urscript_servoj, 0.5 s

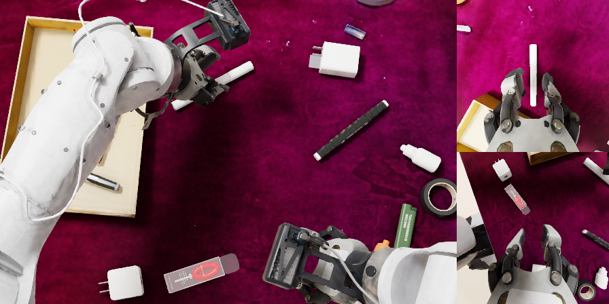R joints -82 -40 55 -128 -51 -20 52, 274 -60 107, 22 64 -73, 95 -32 0, 35. L joints 36 -81 -44 -50 58 -34 -47, 557 46 41, 27 -47 -84, -86 -50 0, 34. Camera 218 21 911, 24 0 -97, 0 -100 0
servoj([-1.4371, -0.7030, 0.9593, -2.2399, -0.8985, -0.3555, 0.9154]) # right
rq_move(182) # right
servoj([0.6236, -1.4117, -0.7632, -0.8696, 1.0123, -0.5942, -0.8168]) # left
rq_move(182) # left

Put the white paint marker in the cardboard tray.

servoj([0.6193, -1.4182, -0.7605, -0.8616, 1.0159, -0.5966, -0.8104]) # left
rq_move(181) # left
